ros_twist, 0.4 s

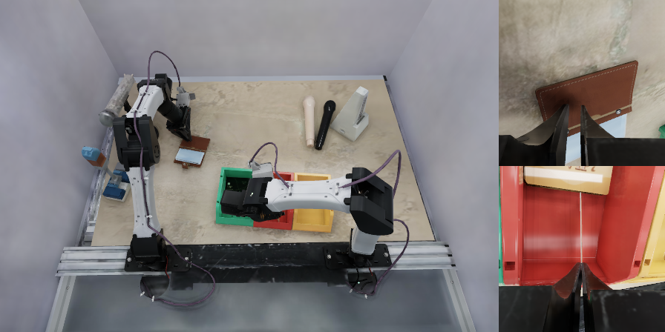R 133 -53 80, 51 -25 -82, 4 -95 31, 1. L 449 251 22, 4 -42 -91, -23 -89 40, 9. Camera -176 25 933, 48 0 -88, -2 -100 0

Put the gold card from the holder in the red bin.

right_twist: {linear: {x: -0.001, y: 0.002, z: 0.001}, angular: {x: -0.01, y: 0.01, z: -0.01}}
right_gripper: {position: 0.030}
left_twist: {linear: {x: 0.000, y: 0.000, z: 0.001}, angular: {x: 0.00, y: 0.00, z: 0.00}}
left_gripper: {position: 0.009}
